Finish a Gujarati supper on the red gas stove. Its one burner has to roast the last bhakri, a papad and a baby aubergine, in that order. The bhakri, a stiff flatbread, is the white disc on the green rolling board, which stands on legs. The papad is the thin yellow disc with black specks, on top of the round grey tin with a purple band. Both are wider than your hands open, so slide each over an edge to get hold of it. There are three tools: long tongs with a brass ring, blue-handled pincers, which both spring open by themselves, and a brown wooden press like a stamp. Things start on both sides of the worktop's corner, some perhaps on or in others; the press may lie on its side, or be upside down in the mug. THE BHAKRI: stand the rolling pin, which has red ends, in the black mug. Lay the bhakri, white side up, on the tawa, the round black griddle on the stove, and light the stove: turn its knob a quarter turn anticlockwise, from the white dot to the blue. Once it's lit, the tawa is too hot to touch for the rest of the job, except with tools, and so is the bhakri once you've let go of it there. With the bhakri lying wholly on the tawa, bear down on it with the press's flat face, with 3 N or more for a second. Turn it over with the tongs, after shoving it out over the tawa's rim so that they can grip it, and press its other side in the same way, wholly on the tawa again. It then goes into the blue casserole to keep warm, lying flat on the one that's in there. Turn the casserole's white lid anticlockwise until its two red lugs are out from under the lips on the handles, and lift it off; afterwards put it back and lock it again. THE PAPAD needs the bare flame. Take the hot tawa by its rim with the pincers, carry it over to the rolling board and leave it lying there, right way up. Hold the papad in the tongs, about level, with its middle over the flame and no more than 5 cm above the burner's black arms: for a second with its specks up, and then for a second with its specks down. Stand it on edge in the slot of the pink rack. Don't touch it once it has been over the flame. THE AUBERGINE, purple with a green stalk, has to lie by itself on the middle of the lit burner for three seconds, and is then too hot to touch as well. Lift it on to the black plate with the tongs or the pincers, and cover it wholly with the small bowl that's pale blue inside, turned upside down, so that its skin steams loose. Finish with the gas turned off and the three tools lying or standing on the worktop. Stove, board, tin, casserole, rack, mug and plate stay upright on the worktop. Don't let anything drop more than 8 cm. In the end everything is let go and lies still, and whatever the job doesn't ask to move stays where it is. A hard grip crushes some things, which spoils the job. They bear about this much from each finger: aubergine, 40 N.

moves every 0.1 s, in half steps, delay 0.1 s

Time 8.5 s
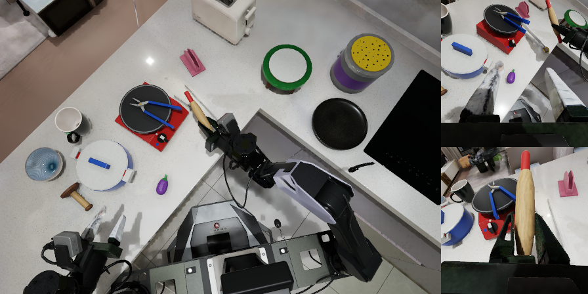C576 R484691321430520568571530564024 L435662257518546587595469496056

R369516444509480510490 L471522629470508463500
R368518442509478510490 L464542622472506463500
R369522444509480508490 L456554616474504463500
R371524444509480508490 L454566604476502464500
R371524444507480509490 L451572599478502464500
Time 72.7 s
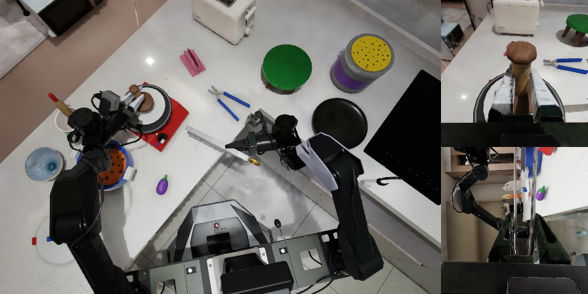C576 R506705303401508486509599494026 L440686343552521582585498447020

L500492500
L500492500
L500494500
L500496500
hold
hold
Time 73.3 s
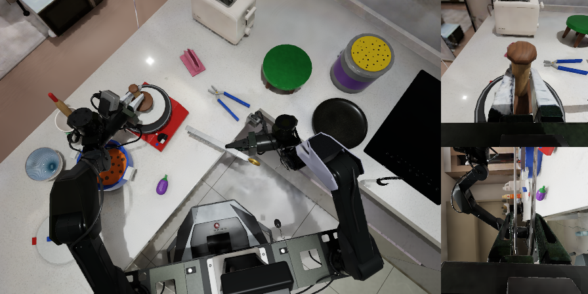C576 R506705303401508486509599494026 L439685344552521583585499447020

hold
L500520500
L500540498
L500556498
L501566496
L500552498
L500544500
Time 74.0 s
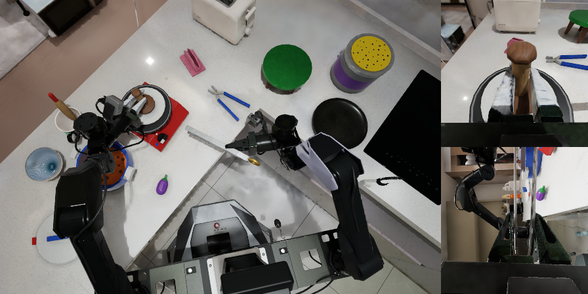C576 R506705303401508486509599494026 L439692343552519583585500447020

L500532500
L500530498
L501530496
L501530496494498501490
L501530496492498501490
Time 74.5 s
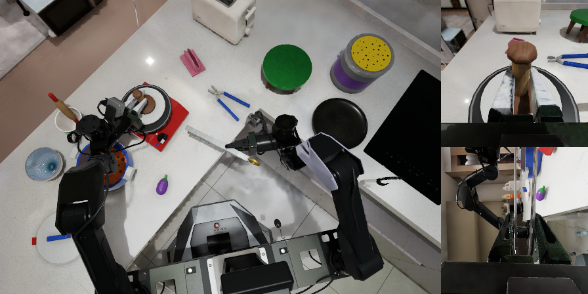C576 R506705303401508486509599494026 L439693344552517584585503447020

L499530496492500501490
L499530496492500499490
L501530496492500499490
L501528496492500499490
L500526498492500499490
L500526498492500499490
L501524496492500499490
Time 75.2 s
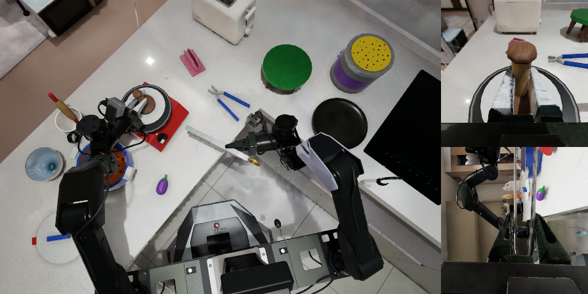C576 R506705303401508486509599494026 L439693344552517584585503447020

L501524496494500499490
L501524496494500499490
L501524496494500499490
L501524496494500499490
L501524496494500499490
L501524496492500499490
L501524496492500499490
L501524496494500499490
L501524496494500499490
L499524496492500499490
L499524496492500499490
L501524496494500499490
L503524496494500499490
L501524496492500499490
L501524496492500499490
L501524496494500499490
L501524496494500499490
L501506496492500499490
L501488496492500499490
L487462504496500501490
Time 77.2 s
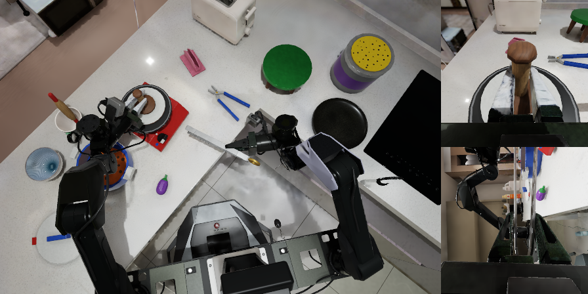C576 R506705303401508486509599494026 L439694344552519583585501447020

L473436514
L434440542509500506490
L398452566516498511490
L391470569518498511490
L407488558514498511490
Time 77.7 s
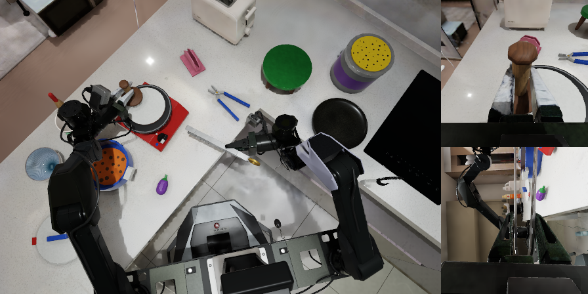C576 R506705303401508486509599494026 L427691351551523583585503447020

L450490534513500506490
L481488515512500504490
L499486506510500502490
L501484504508500501490
L502486502506500501490
